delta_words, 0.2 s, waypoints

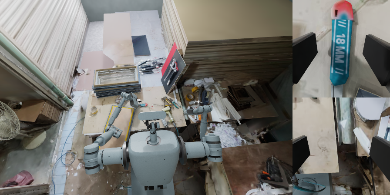R 431 1266 528, -3 96 26, 100 2 2, 88. L -77 1334 679, 49 86 9, 18 0 -98, 64. Camera 1375, -1 87 50, 100 1 0

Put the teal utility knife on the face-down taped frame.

R right 1 up 2 away 1 tipaway 0 L right 5 down 20 tipaway 0 close 41
